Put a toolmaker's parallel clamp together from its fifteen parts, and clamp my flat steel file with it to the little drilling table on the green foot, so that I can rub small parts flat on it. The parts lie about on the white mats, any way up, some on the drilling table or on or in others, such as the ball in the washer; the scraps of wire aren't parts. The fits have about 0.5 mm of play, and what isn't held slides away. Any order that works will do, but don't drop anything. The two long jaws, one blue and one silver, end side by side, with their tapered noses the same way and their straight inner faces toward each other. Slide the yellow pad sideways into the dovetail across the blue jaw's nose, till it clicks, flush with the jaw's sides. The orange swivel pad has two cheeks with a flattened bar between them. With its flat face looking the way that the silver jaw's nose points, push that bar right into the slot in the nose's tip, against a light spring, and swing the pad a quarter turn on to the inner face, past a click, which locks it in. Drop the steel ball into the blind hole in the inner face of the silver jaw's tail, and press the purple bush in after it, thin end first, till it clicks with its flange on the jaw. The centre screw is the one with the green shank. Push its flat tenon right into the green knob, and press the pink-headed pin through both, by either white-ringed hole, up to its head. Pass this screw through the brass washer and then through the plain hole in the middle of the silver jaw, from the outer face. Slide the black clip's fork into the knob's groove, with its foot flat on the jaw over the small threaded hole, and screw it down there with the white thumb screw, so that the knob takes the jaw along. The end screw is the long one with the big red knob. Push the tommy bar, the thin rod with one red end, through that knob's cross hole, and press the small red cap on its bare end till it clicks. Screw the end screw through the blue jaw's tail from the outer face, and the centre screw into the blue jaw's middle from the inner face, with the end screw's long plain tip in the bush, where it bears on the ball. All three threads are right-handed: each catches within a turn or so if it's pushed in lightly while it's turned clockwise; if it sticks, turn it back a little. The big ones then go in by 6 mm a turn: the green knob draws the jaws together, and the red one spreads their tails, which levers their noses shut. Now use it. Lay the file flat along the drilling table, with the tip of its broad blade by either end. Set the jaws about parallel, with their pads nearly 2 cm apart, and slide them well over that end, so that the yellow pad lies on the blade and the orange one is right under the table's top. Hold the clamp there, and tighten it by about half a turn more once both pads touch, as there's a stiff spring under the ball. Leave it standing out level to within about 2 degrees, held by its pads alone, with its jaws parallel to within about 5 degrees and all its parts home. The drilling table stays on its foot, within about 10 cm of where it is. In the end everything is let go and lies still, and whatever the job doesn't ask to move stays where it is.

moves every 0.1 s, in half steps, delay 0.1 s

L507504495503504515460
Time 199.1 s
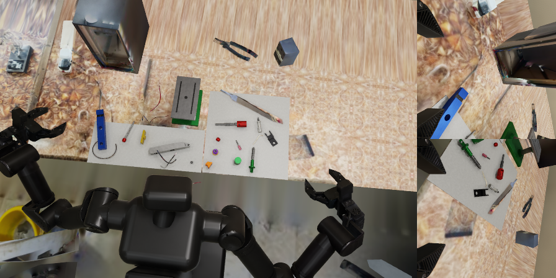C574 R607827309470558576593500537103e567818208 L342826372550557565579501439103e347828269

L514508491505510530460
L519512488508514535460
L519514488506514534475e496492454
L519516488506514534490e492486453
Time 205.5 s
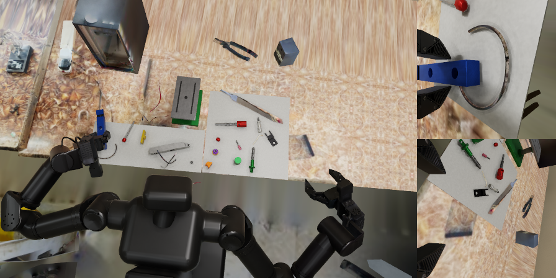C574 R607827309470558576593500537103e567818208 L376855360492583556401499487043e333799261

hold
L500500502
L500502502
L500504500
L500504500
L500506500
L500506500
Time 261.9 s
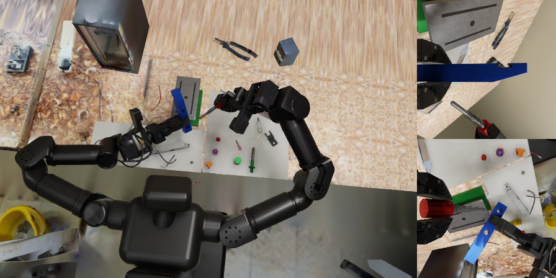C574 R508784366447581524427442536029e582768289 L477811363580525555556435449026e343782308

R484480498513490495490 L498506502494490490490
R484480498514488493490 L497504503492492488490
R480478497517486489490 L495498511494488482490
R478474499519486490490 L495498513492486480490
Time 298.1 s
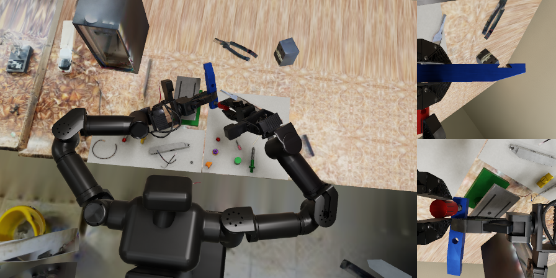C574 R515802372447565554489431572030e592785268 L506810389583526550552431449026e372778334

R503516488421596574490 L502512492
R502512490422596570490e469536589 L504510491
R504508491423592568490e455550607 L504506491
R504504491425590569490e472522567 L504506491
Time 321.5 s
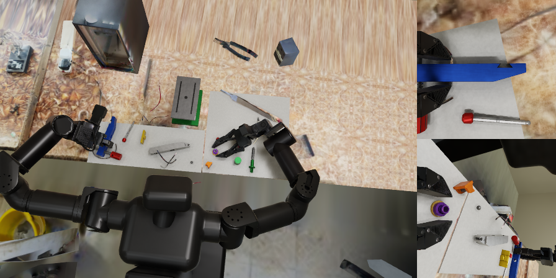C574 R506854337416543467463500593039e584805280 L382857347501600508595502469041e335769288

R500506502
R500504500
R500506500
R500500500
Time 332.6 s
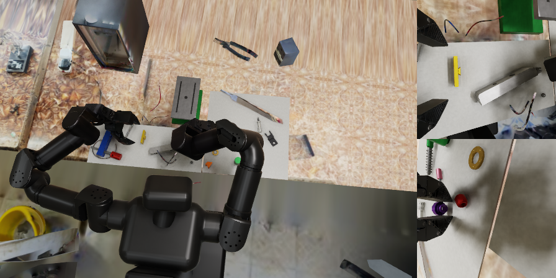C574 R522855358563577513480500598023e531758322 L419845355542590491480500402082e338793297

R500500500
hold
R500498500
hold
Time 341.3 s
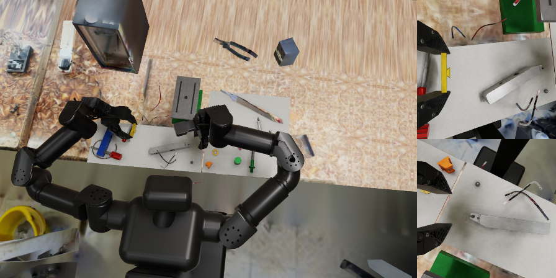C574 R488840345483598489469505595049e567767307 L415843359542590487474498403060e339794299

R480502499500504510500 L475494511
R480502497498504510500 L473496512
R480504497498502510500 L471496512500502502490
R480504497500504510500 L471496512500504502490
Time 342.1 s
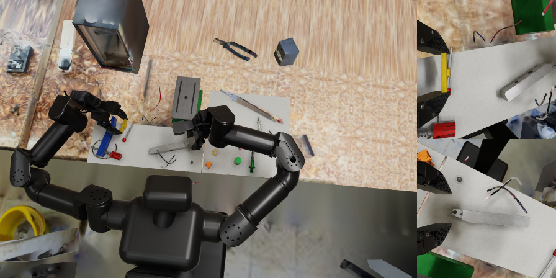C574 R480841344470594488472503596049e568772308 L404842363540590484469497405060e338792298

R476504497498504508500 L475496511
R474504498500504508500e497528505 L473494512500502498490
R474504498500504510500e499528504 L473494512
R471506493498502510500 L473494512
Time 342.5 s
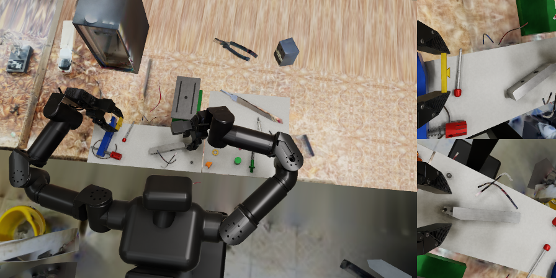C574 R475842344464592488474502597049e567776309 L399841366540590484468497405060e338792298

R475504494498502508500 L473494512
R474504496500504508500 L473494512
R476504499498504508500 L476494513
R486504497 L488494509
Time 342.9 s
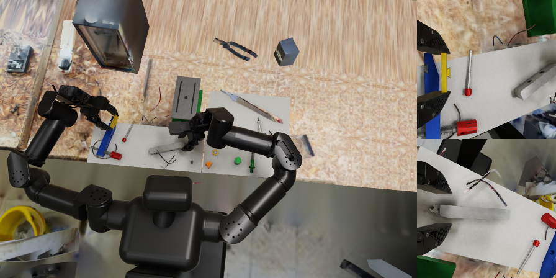C574 R469842343458590488476501597049e567779309 L394841368540590484468497405060e338792298

R488502499499502504500 L492498506502502498490e497486497
R484502500501502506500 L490502506e497484497
R480504497501502506500 L484502507
R482504498 L488500508
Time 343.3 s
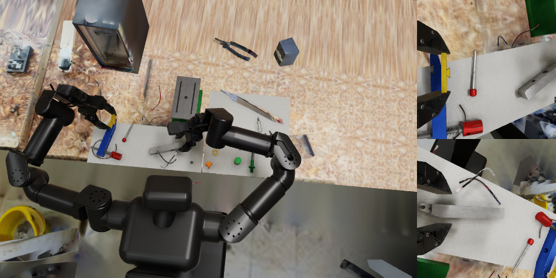C574 R466843343454588488477501597049e566781310 L392842369541590484467498406060e338791298

R484504498499502504500 L491502504502500498490
R486504499e495520503 L493504505
R488504499499502504500 L491506502
R486502497 L493504503
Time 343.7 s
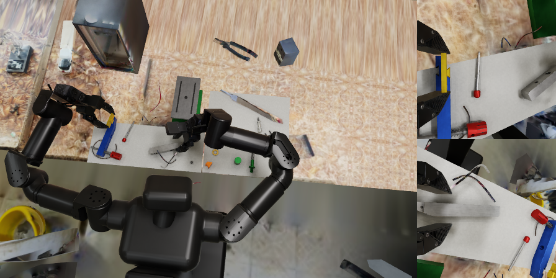C574 R463844343452587489478501598049e565784310 L390842370541590485467499405060e338790298

R488502497501502504500 L495504503
R490502500 L496504501
R493502496 L496504499
R492502498500502502500 L496504501
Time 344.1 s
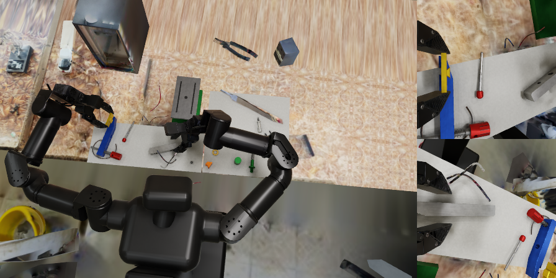C574 R461844343450586489479500598049e565786311 L388843371541590485467499405060e338791298

R490502498 L496504501
R492502498 L496504501
R492502500500500502500 L496504501502500500490
R492502500499502504500 L496502501e497490497
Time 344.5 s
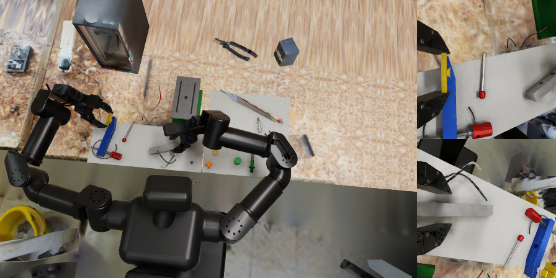C574 R459844342449585489480500598049e564787311 L387844371541590486468500405060e338791298

R492502500 L496502499
R492502500 L495498503
R492502500502502502500 L495498505
R496502501 L495500503
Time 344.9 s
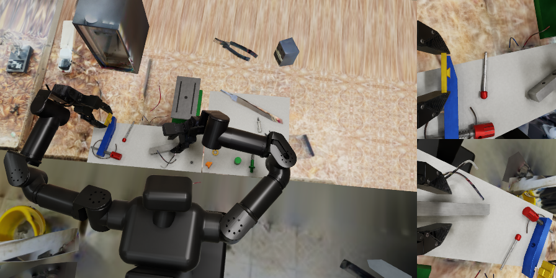C574 R457844342447584490481500598049e564788311 L386844371541590486468500405060e338790298

hold
hold
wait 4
L500504500
L500508500500500498490
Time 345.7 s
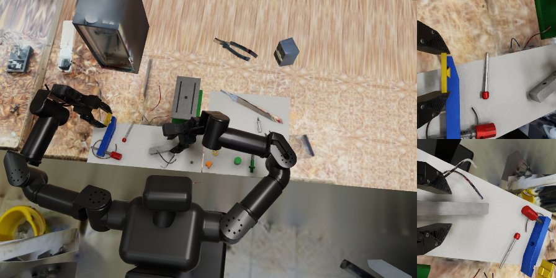C574 R457845342446584490481499598049e564789311 L386844372541590486468500405060e338790298

L498510502
L494510501
L496510501
L498512500
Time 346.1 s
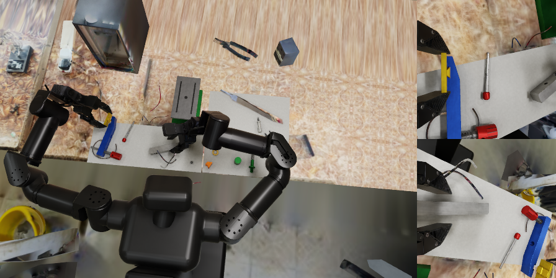C574 R457845342446584490481499598049e564789311 L386846372542590486467501405060e338790298

L500510500
L498506500
hold
hold
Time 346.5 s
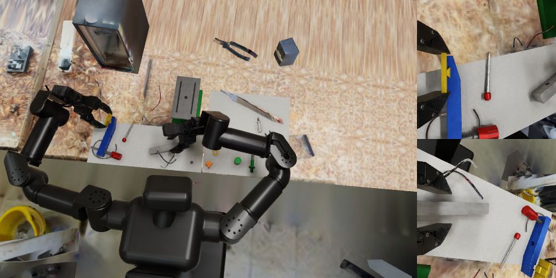C574 R457845342446584490481499598049e564789311 L385847372542590486468501405060e338790298

hold
L498504500
L498504502
L498504502
L500504500
L500506500
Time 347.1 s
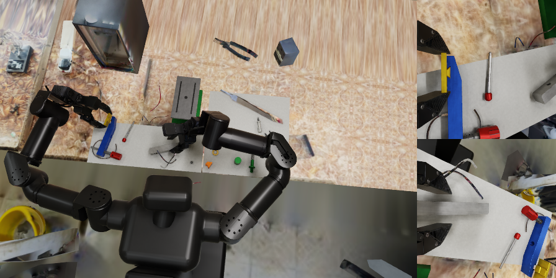C574 R457845342446584490481499598049e564789311 L385848372542590486468501405060e338790298

L500506500
L500506500
L502506500
L500506500
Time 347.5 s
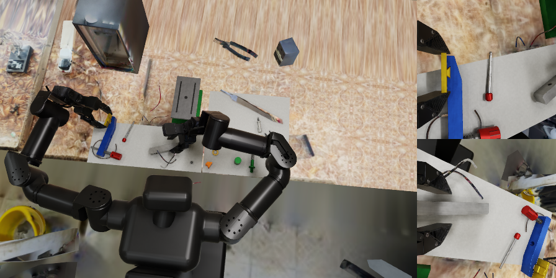C574 R457845342446584490481499598049e564789311 L385849372542590486468501405060e338791298

L500506500
L500506500
L502508500
L500508500
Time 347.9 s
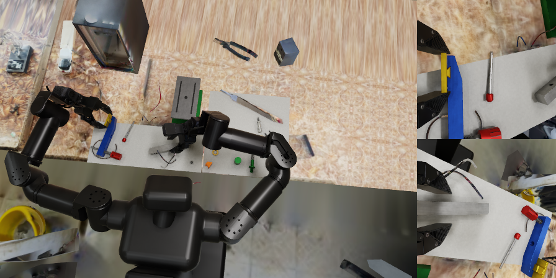C574 R457845342446584490481499598049e564789311 L385850372542590486468501405060e338791298

L500508498
L500508498
L500510498
L500508500
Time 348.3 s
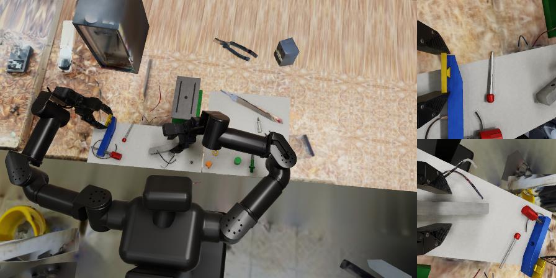C574 R457845342446584490481499598049e564789311 L385851372542590486468501405060e338791298

L500508500
L500506500
hold
hold
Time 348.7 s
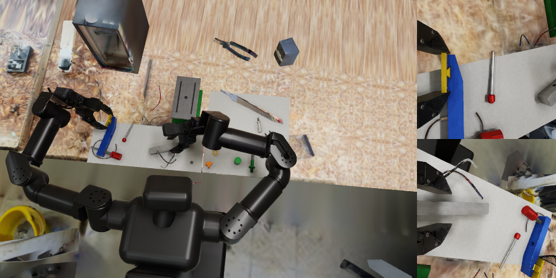C574 R457845342446584490481499598049e564789311 L385852372542590486468501405060e338791298

hold
L500502500500498500514
L500502500500498500508
L500502498500500500506
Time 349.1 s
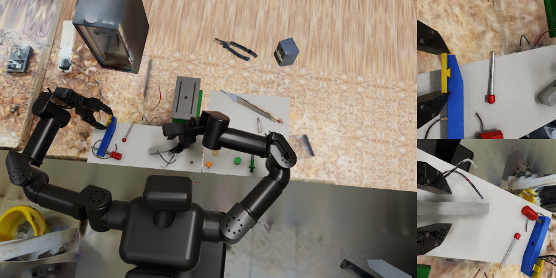C574 R457845342446584490481499598049e564789311 L385852372542590487468501405063e338791298

hold
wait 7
L500484500
L500468500
L499456506
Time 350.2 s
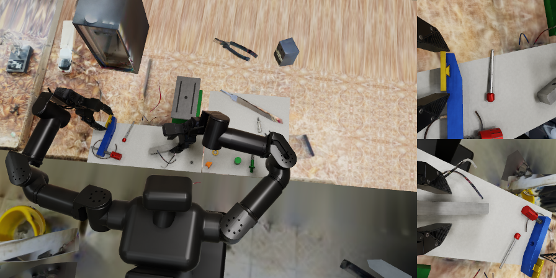C574 R457845342446584490481499598049e564789311 L385851371542590486468500405067e338791297

L499454506
L512460503502498500460
L523466497502498500460
L519482498500500500460
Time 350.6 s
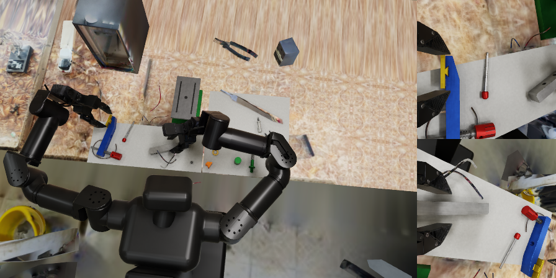C574 R457845342446584490481499598049e564789311 L387844371542590486468500405049e338790297

L506496501500500500460
L501500504502500500472
L499500504502498500486
hold
